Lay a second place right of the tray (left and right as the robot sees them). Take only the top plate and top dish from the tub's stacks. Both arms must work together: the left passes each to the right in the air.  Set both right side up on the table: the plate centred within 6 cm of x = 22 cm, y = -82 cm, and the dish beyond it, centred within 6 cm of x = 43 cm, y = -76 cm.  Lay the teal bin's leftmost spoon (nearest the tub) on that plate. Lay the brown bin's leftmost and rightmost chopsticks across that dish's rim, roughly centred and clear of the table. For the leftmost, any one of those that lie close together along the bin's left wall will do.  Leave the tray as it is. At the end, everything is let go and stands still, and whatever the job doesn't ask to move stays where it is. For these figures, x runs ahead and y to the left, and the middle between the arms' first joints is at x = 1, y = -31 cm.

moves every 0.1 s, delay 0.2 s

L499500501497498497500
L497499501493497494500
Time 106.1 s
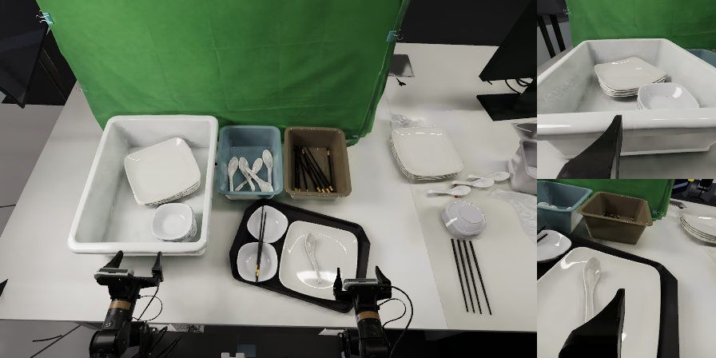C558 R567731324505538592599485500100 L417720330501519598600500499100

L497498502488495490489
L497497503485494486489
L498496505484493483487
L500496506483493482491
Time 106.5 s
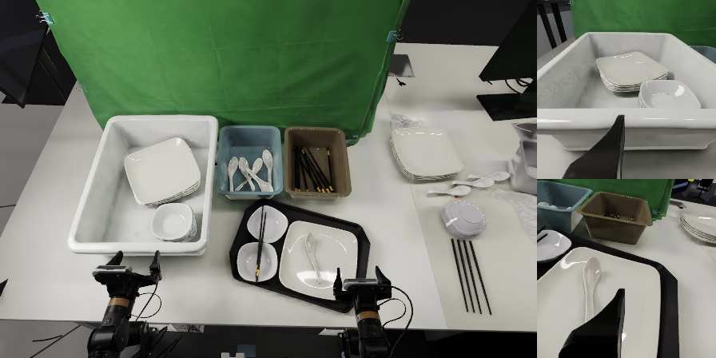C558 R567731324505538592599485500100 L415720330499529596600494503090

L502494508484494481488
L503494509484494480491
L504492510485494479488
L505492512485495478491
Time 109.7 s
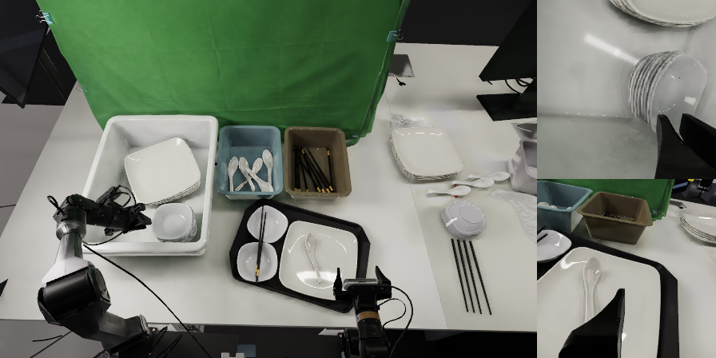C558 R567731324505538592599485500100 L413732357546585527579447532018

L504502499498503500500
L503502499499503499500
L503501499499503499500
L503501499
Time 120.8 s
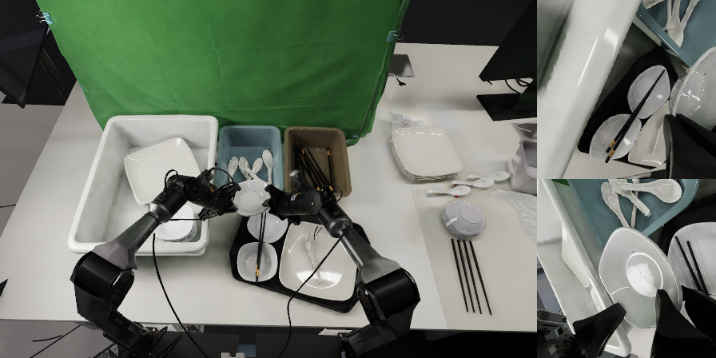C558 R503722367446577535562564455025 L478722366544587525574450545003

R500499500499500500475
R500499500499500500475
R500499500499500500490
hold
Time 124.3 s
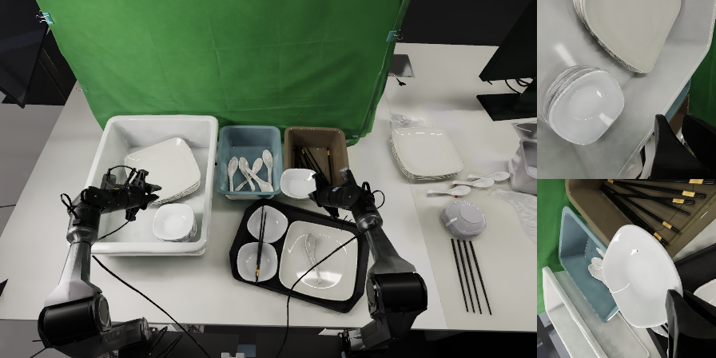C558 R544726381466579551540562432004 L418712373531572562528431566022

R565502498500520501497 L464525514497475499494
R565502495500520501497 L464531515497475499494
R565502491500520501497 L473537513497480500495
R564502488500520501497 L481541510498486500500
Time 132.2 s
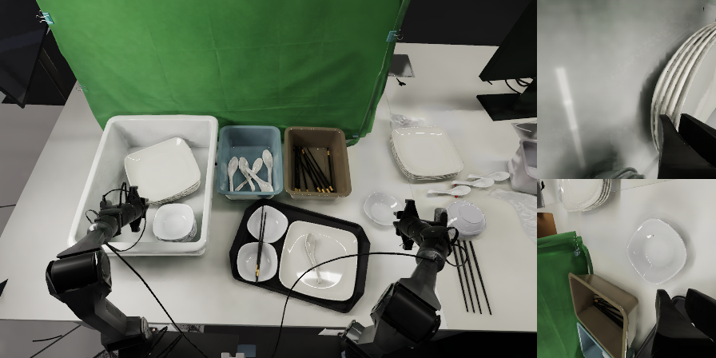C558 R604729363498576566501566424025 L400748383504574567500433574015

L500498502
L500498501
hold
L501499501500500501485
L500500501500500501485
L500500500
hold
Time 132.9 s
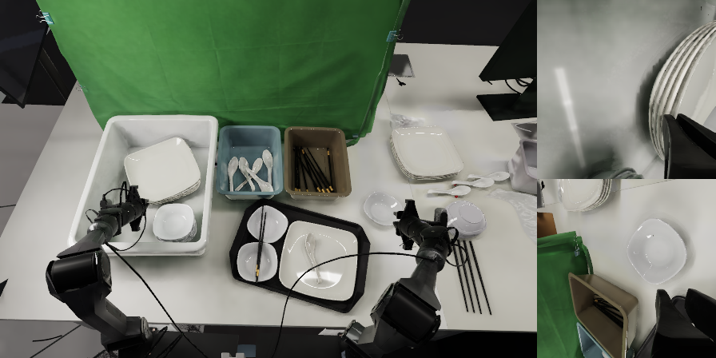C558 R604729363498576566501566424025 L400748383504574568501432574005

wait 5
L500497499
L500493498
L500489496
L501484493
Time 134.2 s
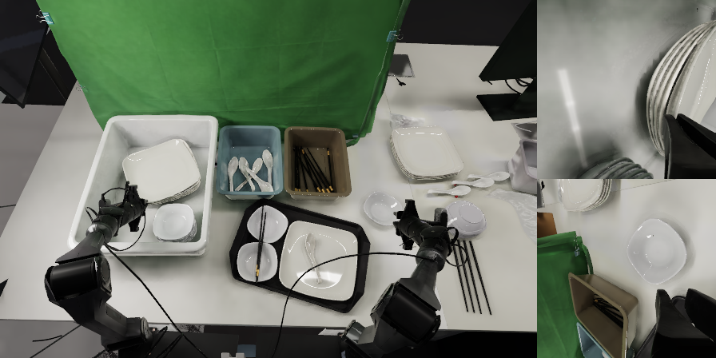C558 R604729363498576565501566424025 L401745381503575567500433575005

L503496490
L503497490
L502498491
L501501494
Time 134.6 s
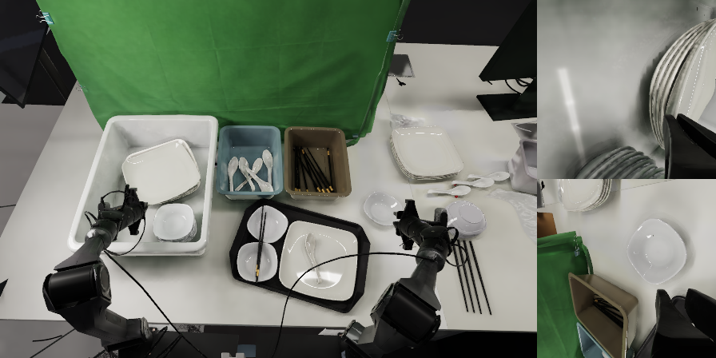C558 R604729363498576565501566424025 L402744378503574567500433574005

L501504496
L501503497
L500502497
L500502497500501500516
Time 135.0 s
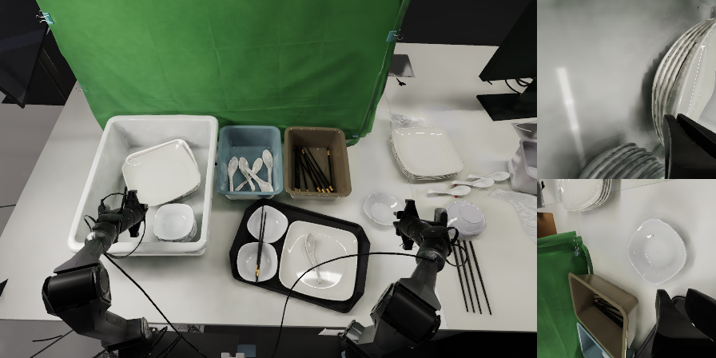C558 R604729363498576565501566424025 L402744377503574568500432574005

L500502497500501500516
L500501498500501500511
L500501498
hold
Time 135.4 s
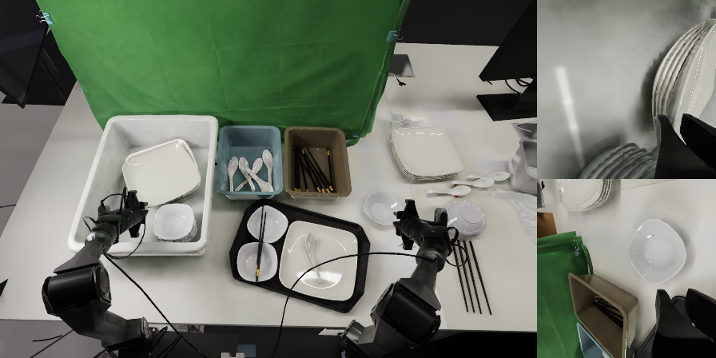C558 R604729363498576565501566424025 L402744377503573568499432573019

hold
hold
hold
hold
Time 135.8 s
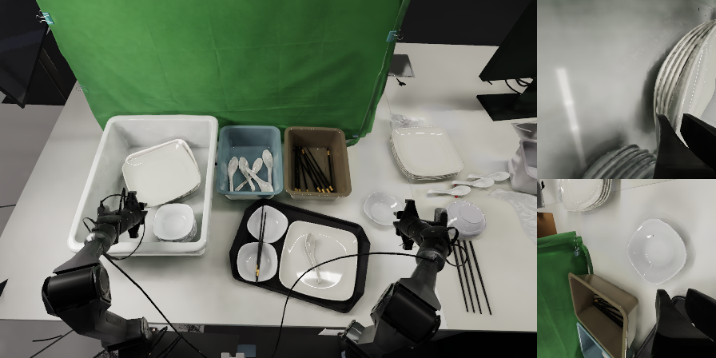C558 R604729363498576565501566424025 L401745376503574568500432574019

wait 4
L501499505
L500499509
L500499509
L499502510
L500504510
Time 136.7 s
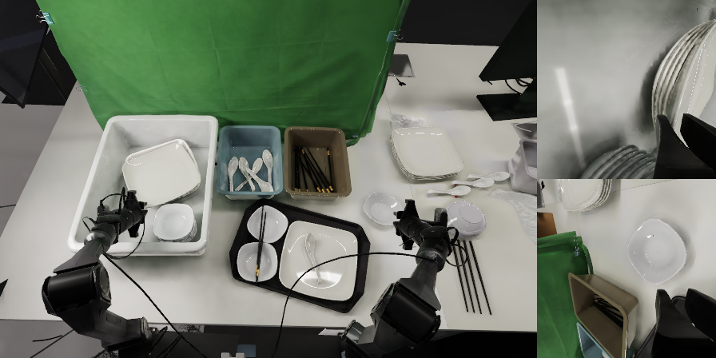C558 R604729363498576565501566424025 L401744377503573568499432573019

L500504510
L501505511
L501506511
L501506510
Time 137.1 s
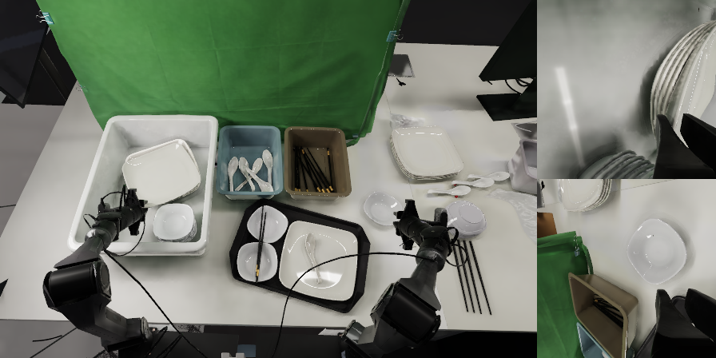C558 R604729363498576565501566424025 L401745379504574568499432574019

L500503508
L499501506
L499501505
L499501504
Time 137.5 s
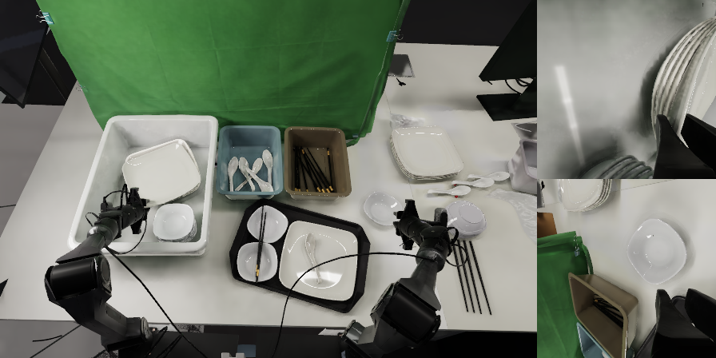C558 R604729363498576565501566424025 L402747381505574568499432574019

L498501504
L498500503
L499500502
hold
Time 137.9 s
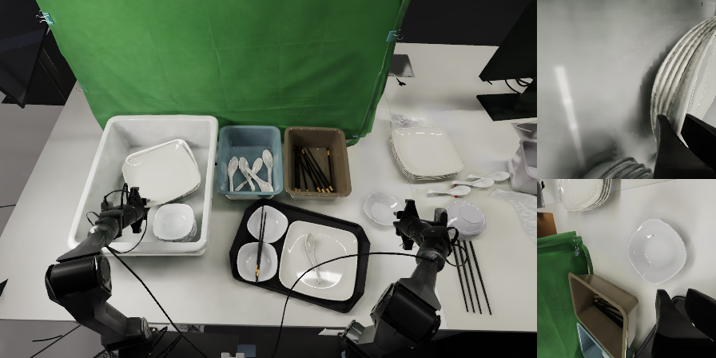C558 R604729363498576565501566424025 L402747382504574568500432574019

hold
L500500500500500500481
L500500500500500500481
L500499500500500500493
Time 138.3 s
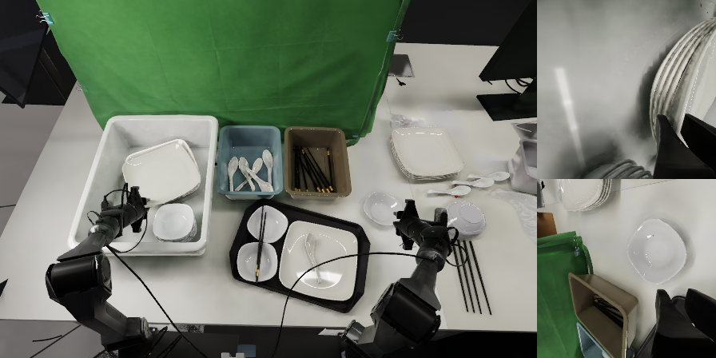C558 R604729363498576565501566424025 L402747382503574568500432574008

L499503497499499499494
L499503497499499499494
L499503497
L500503497
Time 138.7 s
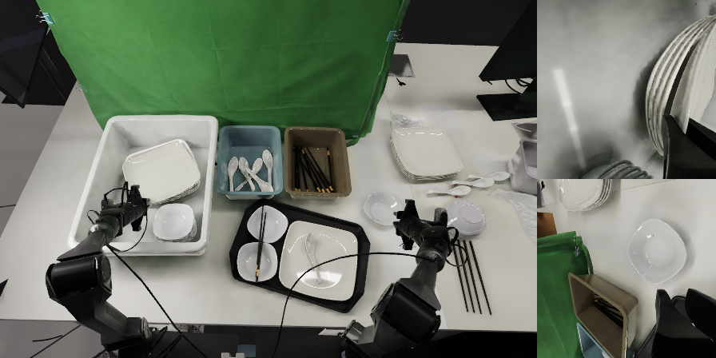C558 R604729363498576565501566424025 L402746383503573568501431573007

L500503497
L500503497
L501502498
L501502498
L501502498
L501502498
L501502498
L500502499
L500502499
L500502499
L501502499
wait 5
L500498499
L500495500
L499489499
L499482499
L498475500
L497467502
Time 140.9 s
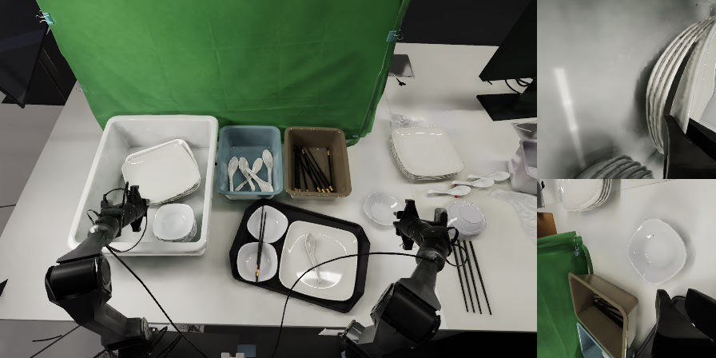C558 R604729363498576565501566424025 L402745381503574567500433574007

L497458502504501501494
L497450502507501501494
L497441500512501501495
L497436499514501502496
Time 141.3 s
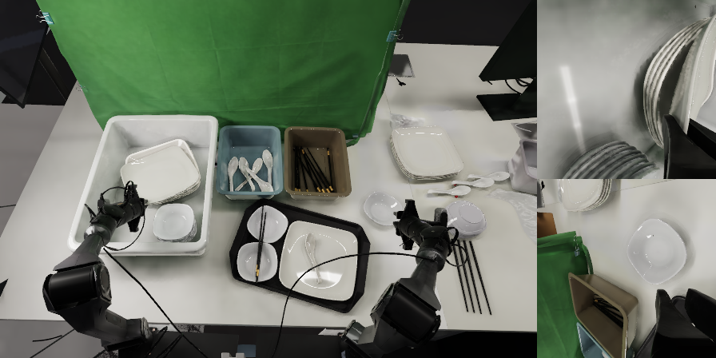C558 R604729363498576565501566424025 L403739379505576565499435576005

L496429499517501503496
L496422500520500504497
L497418501521501505497
L500416501522502505497
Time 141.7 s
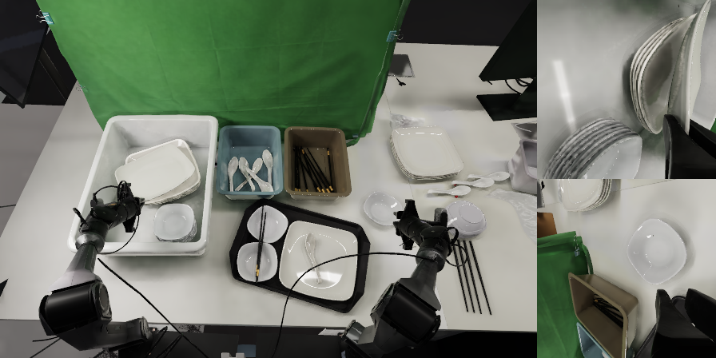C558 R604729363498576565501566424025 L403728375507571570497430571004

R489493501501496501500 L513428508518510504497
R478487502502492501500 L526438516515517504497
R460478502504486501500 L536452521512522505497
R448472502505481502500 L542462522510525504497
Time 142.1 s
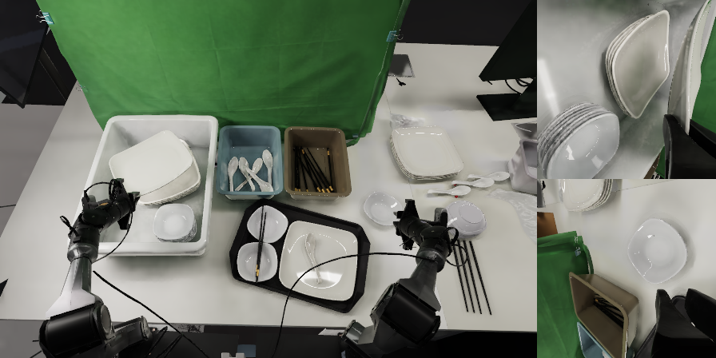C558 R602727363498575566503566425025 L406716374512564576500424565004

R441469499506478502506 L545470522509526504497
R439468497506478503506 L546472521509527503497
R439470496506478503500 L546470519510527503497
R438471496506478503500 L547469518512527502497
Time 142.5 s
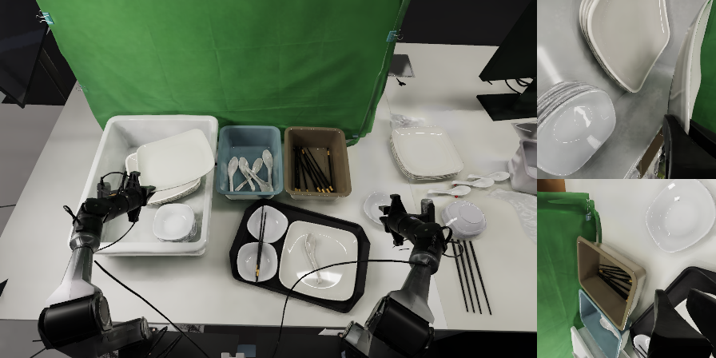C558 R585718363481571568519570431030 L420716378533565569517424563004

R437474498506478503500 L548468516513526501497
R436475500507478504500 L549468514513527500497
R435478503506478505500 L549468512514527498497
R434480506506479506500 L549468509514527497497
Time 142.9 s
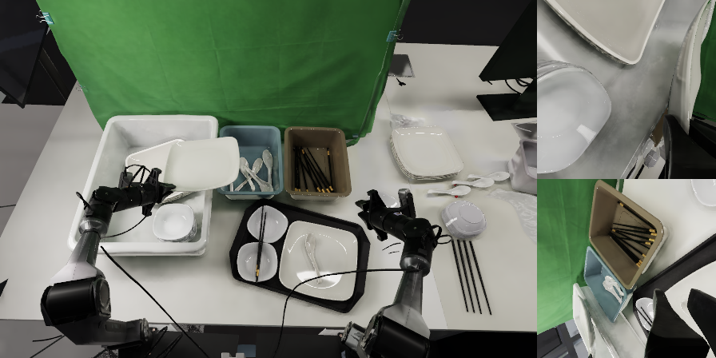C558 R565710362464567565534575443030 L434716380551564558533423555004

R433484508505480507505 L548468506515526497497
R433488509503482508505 L546467505515525496497
R434493509502484508500 L540466504515522496497
R435494509502485508500 L535465504515519496497
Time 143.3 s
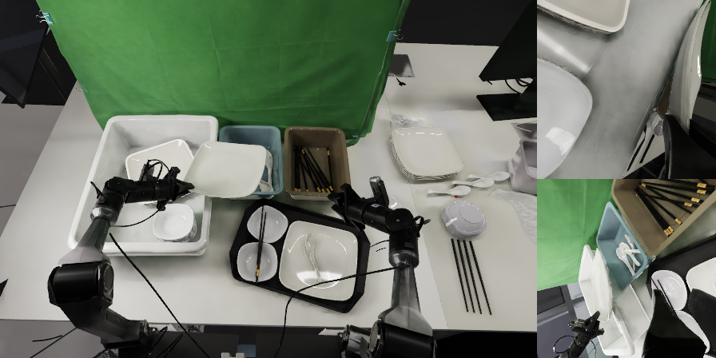C558 R543704364445560558542580457034 L448717380567560544543420543004

R445495506501488507500 L528465504514514496497
R454496504501491506500 L522466504513511496497
R472498504500495504500 L515466505512508496497
R486499505 L511466506512506496497
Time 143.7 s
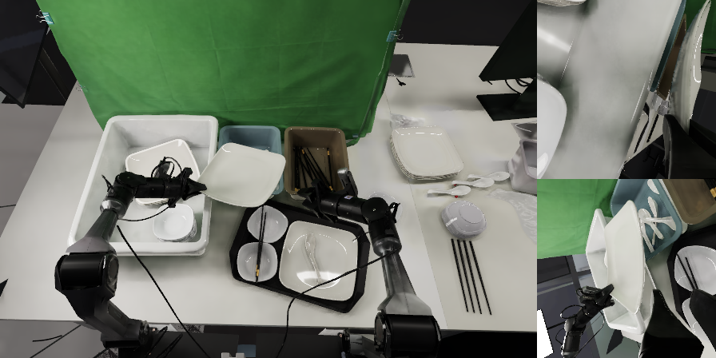C558 R523702365432555549543583465034 L456717380574557536547418534004

R495500505 L509466506511504497497
R497501504 L508466506511504497497
R498501504 L508467505511503497497
R498501504 L508467505511503497497
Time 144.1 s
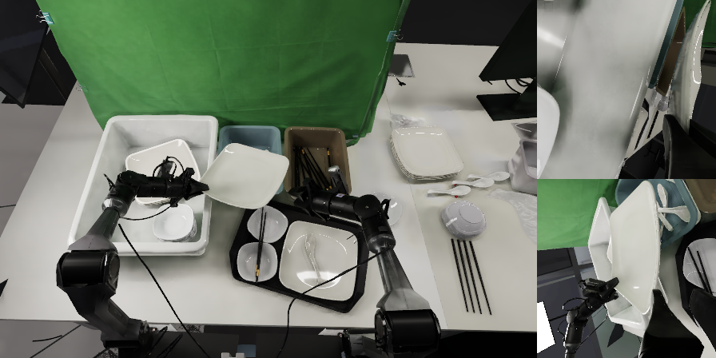C558 R521702365431555547543584466034 L457717380575556535547418532004

R498501504 L507472504509503497497
R498500502 L505479501507502498497
L503487500504501499497
L501494499
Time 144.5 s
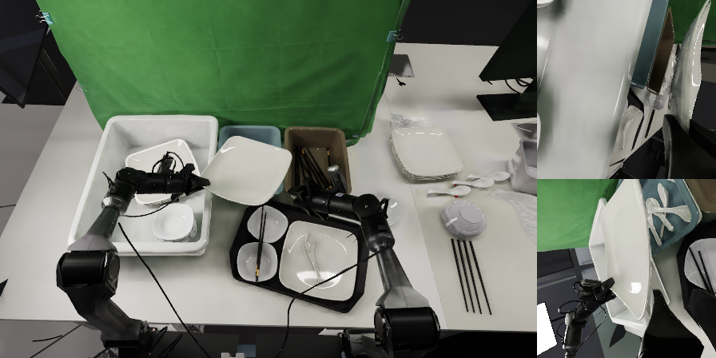C558 R520702366430554547542584466034 L459710382578551537545414525004

hold
hold
hold
hold
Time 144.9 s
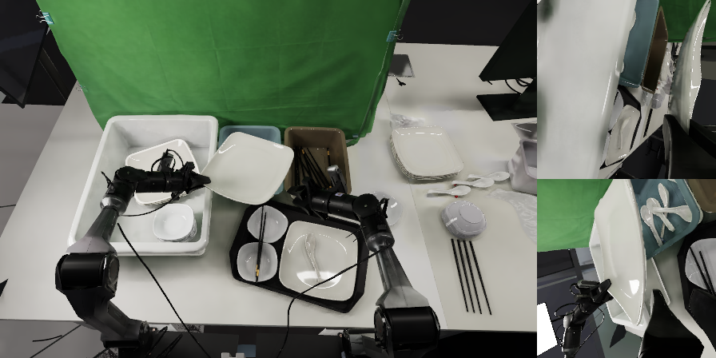C558 R520702366430554547542584466034 L459709381578550537545414523004

R497499508500497498500
R494498515499494497500
R491498520498491496496
R490500520496488495500
R488503519495488495495
R489505515495490496500
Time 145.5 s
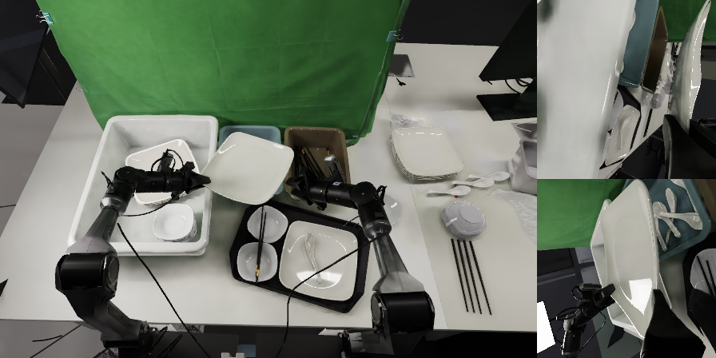C558 R518700375429555543546583470031 L459709381578550537545414523004

R492506508496493497500
R493508503497496497500
R492509501498497498500
R493510501498498498500
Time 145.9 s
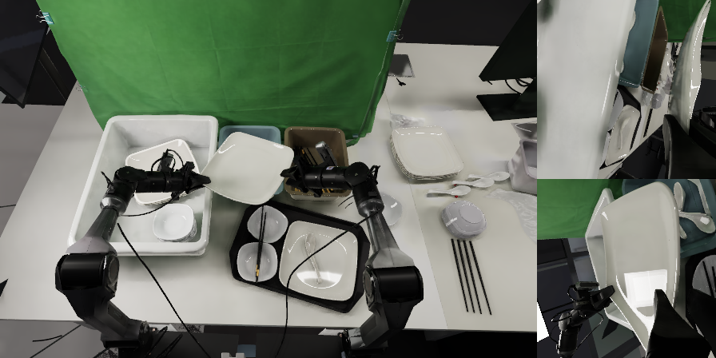C558 R514701380427558536551581471029 L459709381578550538545414523004

R495508500
R496507501
R496506502
R496507503
